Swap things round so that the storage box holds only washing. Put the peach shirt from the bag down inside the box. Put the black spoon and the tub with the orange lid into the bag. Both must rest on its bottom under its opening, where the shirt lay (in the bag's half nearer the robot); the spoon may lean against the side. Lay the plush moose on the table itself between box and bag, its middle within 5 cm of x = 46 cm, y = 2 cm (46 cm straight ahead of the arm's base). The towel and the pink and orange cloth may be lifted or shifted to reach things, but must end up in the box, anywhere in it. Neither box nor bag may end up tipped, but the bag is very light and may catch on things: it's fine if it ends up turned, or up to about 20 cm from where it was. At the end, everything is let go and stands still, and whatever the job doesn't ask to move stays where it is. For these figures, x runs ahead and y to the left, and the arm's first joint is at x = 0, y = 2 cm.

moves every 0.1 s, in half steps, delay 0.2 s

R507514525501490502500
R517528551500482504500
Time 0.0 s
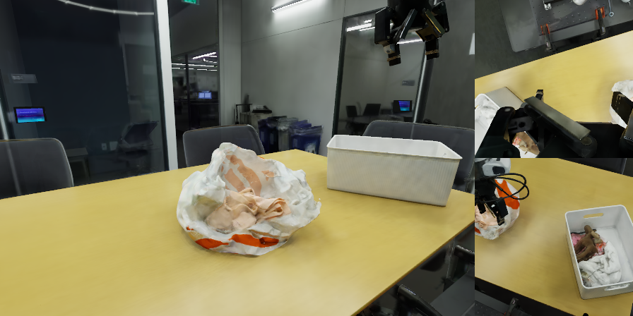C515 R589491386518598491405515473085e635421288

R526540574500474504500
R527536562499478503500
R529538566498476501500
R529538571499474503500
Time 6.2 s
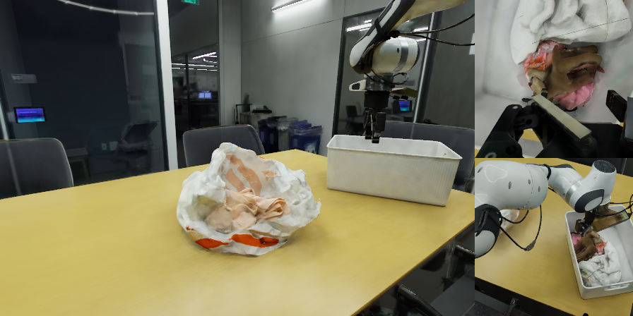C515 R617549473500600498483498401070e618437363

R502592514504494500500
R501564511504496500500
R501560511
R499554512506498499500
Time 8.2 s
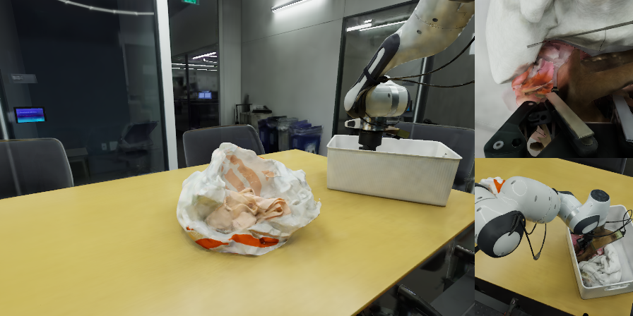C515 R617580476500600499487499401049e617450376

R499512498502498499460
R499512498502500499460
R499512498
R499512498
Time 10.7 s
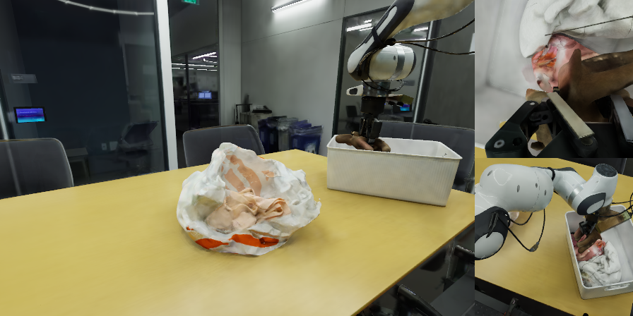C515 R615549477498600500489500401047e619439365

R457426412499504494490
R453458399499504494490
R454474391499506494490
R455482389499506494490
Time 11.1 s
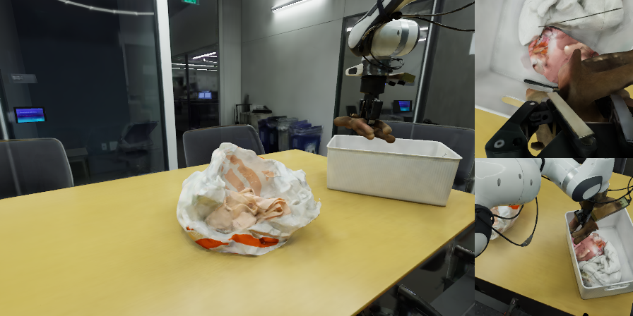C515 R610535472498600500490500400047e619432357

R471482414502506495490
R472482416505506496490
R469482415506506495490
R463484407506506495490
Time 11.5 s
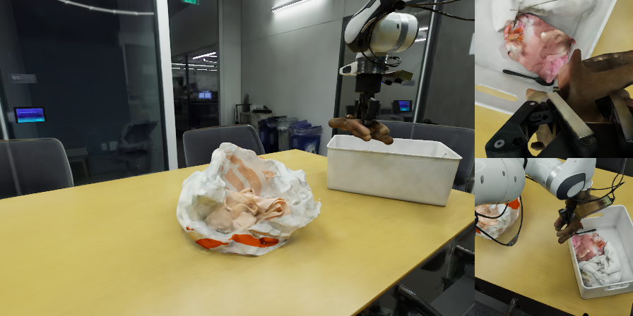C515 R601535460498600497491497400047e619427349

R472482422506506495490
R469480420506506495490
R468480418507506497490
R462482410507506497490
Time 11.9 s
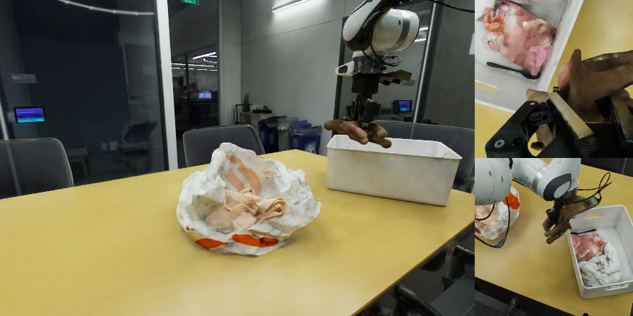C515 R595535450499600497490496401047e619424343

R474482426507506497490
R472486422508506494490
R470488421508506494490
R464492413507506497490
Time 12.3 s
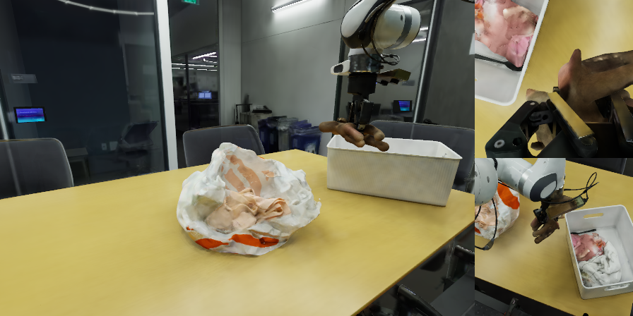C515 R588535440498600496490496401047e619422336

R473490429507506497490
R476502430507506497490
R477516431507506497490
R471530428507506497490
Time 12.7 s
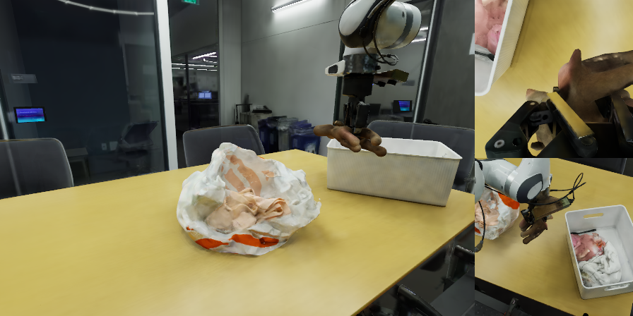C515 R581537431499600496490496401047e620420331

R480520443507506497490
R487534453507506497490
R494546463508506498490
R495562467508506498490
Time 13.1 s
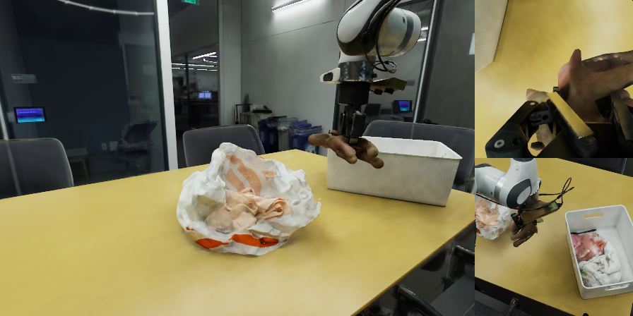C515 R575543423499600496490496401047e619420329

R499550474507506497490
R499560483507504497490
R501568493507504497490
R503580496505504497490
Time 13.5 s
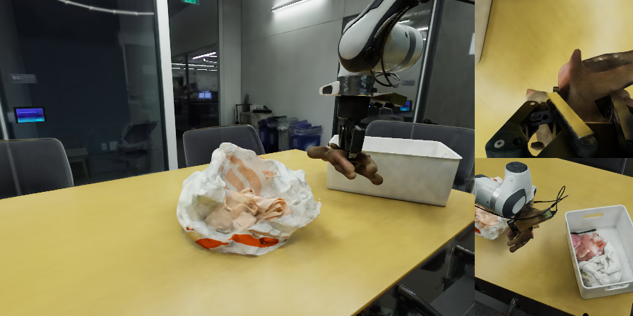C515 R574552418499600497490497401047e618420331

R503562496505504496490
R504566498505504496490
R503566501505504497490
R503568501505504497490
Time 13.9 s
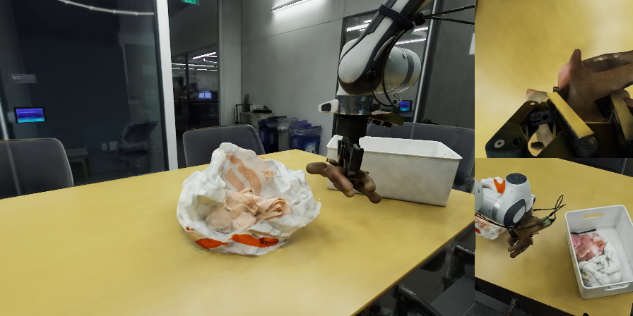C515 R574563417499600497490497401047e615422337

R503552501505506497490
R504546503505506497490
R504536503505504497490
R504530505505504497490
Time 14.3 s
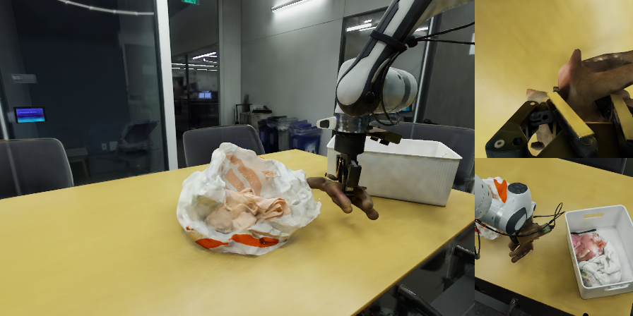C515 R574574417499600498490497401046e612426344

R504520505505504497490
R505516506505504497490
R505512506505504497490
R504510509505504497490
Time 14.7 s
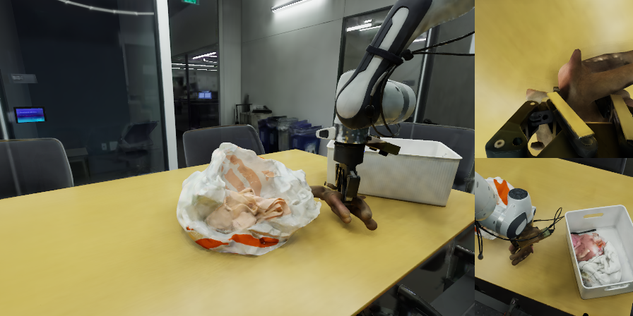C515 R574580416499600498489497401046e610428348

R504510509505504497490
R504508509505504497490
R505510511505504497490
R505506511505504497490
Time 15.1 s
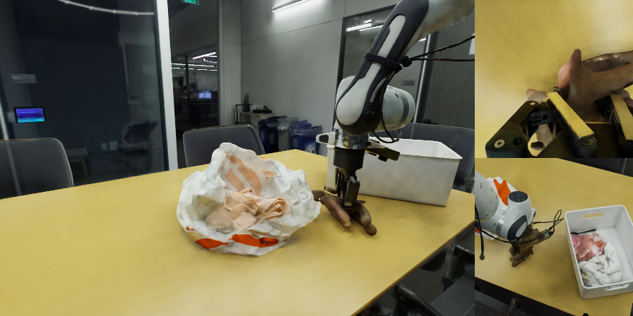C515 R574583416499600498490498401046e609429350

R505504511505504497539
R505502511505504497538
R505502511505504497539
R506500508505504496531
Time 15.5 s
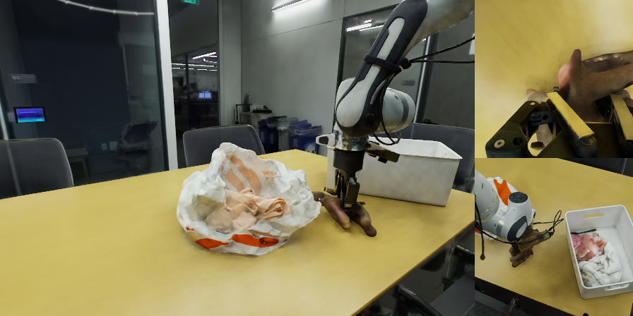C515 R574584416499600498490498401050e609430351

R506496508505504496522
R504492509504504498513
R501490506
R499492503
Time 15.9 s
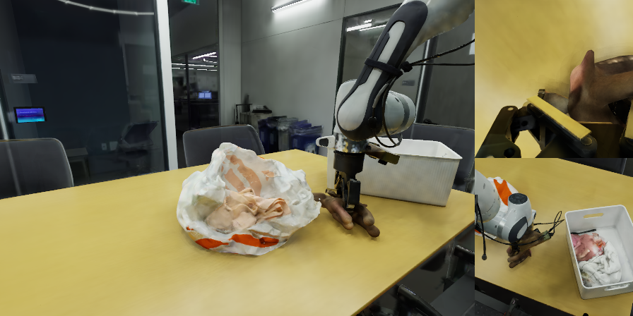C515 R574585417500600499489499401083e608431352

R499494498
R498494496
R500494496
R501494497
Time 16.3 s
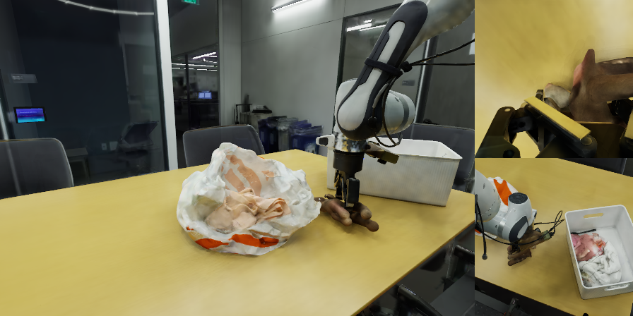C515 R574585418500600500488500401085e608431352

R503494496
R503496496
R503498496
R504498494
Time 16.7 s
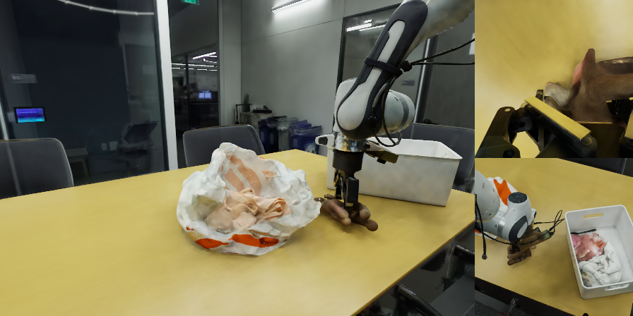C515 R574584418500600500488500401085e608430352

R504500494
R504500494
R504500494
R503500496
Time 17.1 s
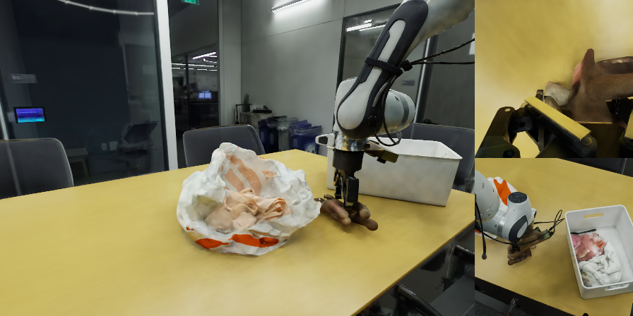C515 R574584418500600500488500401085e608430351

hold
hold
R500466500
R500432500
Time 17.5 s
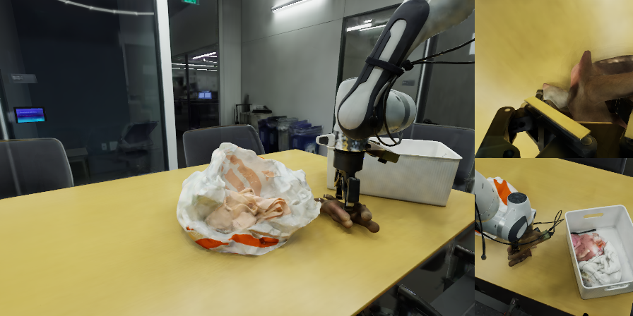C515 R574584417500600500488500401085e609430351

R500402500
R500382500
R498376496
R498378492
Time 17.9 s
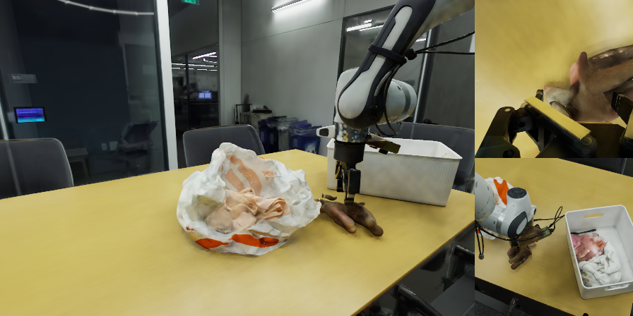C515 R575576418501600500488500401085e611427346

R495416489
R493454490
R493486490
R491506491
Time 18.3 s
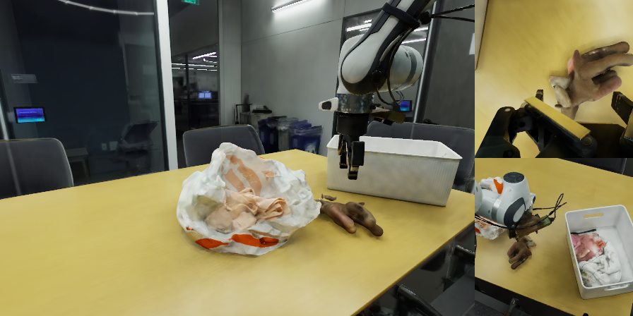C515 R575559419502600501487502401085e616421335

R490510493
R489508496
R489506501
R495506504
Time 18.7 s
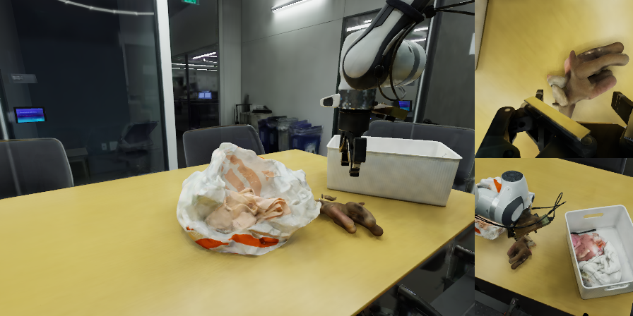C515 R575558417501600501487501401085e617421332

R498506505
R499504507
R497502508
R495500509
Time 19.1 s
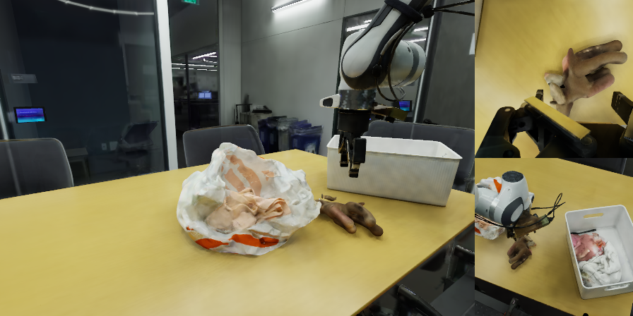C515 R575558417500600500488500401085e617421333

R494498507
R496498506
hold
hold
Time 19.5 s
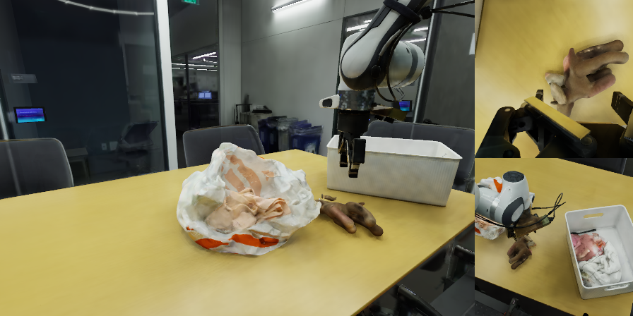C515 R574559417500600500488500401085e617421333

hold
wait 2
R480492481504498498500
R458484462510498498500
R441476444514496498500
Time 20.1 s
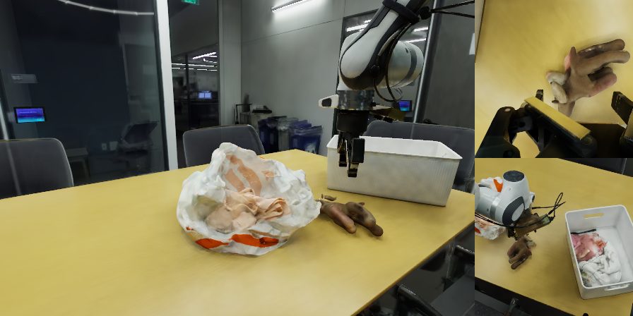C515 R574559418500600500488500401085e616421333

R433468432519496498500
R436462424522496499500
R442458423523498498500
R447458423523498498500
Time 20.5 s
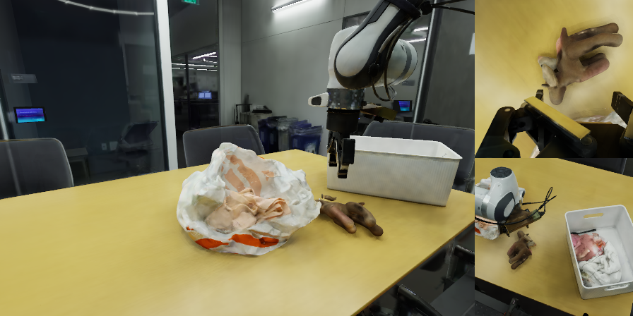C515 R564557412500600503491503400085e616420330

R447458425523498498500
R448460427524498500500
R447462430524498500500
R447464430524496500500
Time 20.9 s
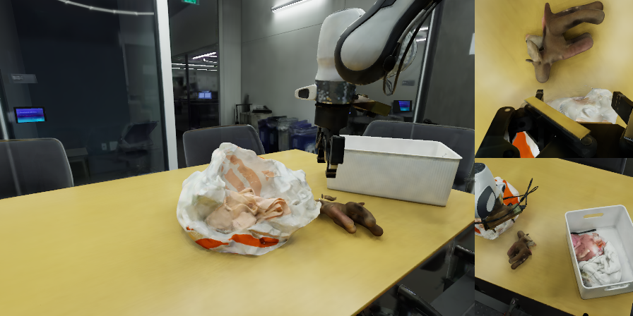C515 R553552402501599511495511401085e616419323

R447464430524496500500
R445464431524496500500
R446464432522498501500
R447464434522498501500
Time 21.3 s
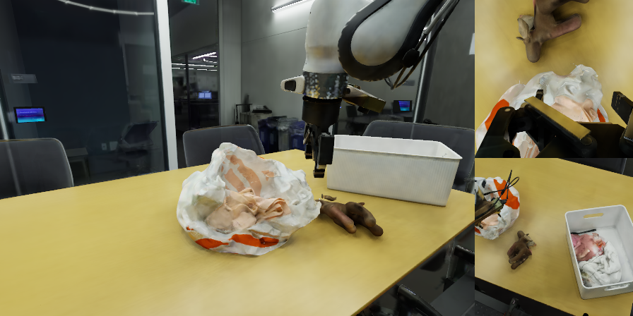C515 R543548392501598520498520402085e617418316

R449464433522498501500
R450462435523498498500
R452462441523498498500
R467466458519500498500
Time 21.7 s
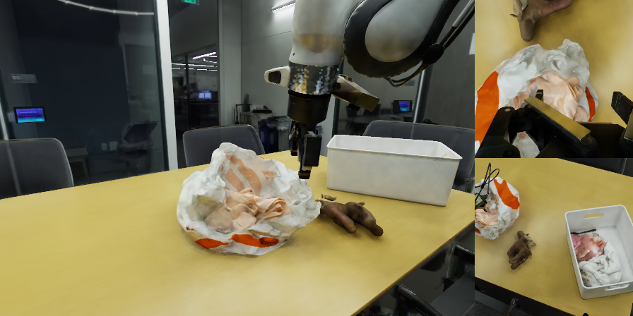C515 R532544383499596528501528404085e617418312

R472470469517502499500
R477472475515502499500
R476474478515502499500
R479476479513502499500
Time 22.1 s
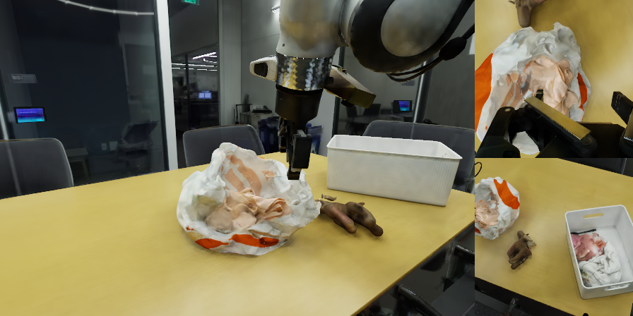C515 R525540375499594534503534406085e617418309

R483478482513502499500
R486482484513502499500
R490484487511502499500
R490486487511502499500
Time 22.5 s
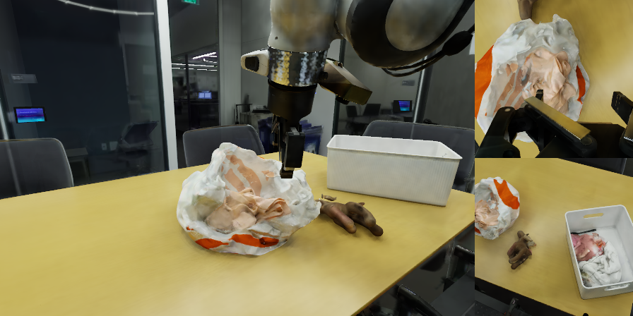C515 R521538372499593537504537407085e617418308

R490486487511502499500
R488488488511502499500
R492490493509502500500
R496492495506502499500
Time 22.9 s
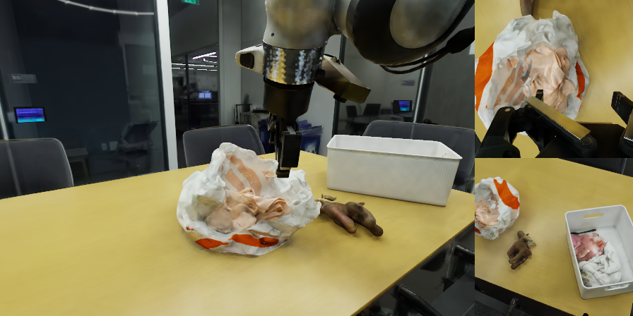C515 R519537370498592539505539408085e616418307

R499494498506502499500
R502494499506502499500
R502496499506502499500
R502496499506502499500
R501496497
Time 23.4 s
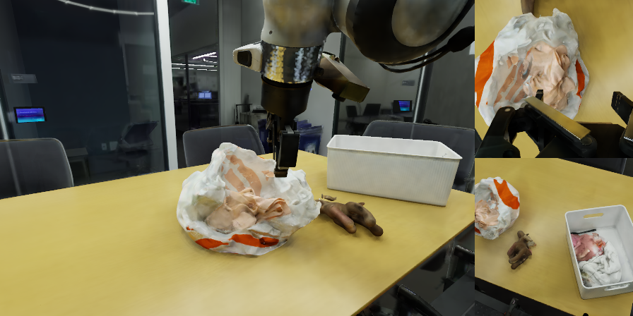C515 R519536369498592540505540409085e616418307

hold
hold
R502498504
R502498504
